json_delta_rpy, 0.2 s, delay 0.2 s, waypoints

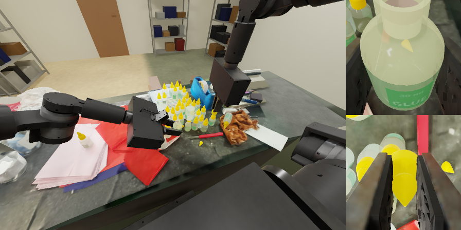R 383 -329 157, -1 -1 -100, -94 35 0, 10. L 369 -149 138, -15 -82 -55, -98 19 0, 30. Base. Head -25 45. Camera 142 -32 460, 64 -30 -71, -42 -91 0

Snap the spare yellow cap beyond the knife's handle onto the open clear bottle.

{"right": {"position": {"x": -4.6, "y": 6.2, "z": 4.9}, "rotation": {"roll": 0.1, "pitch": 0.2, "yaw": 7.7}, "grip": 0.05}, "left": {"position": {"x": 0.0, "y": -0.1, "z": 0.3}, "rotation": {"roll": 0.0, "pitch": -0.4, "yaw": -0.2}, "grip": 0.29}, "head": {"pan": 0.2, "tilt": -0.1}}
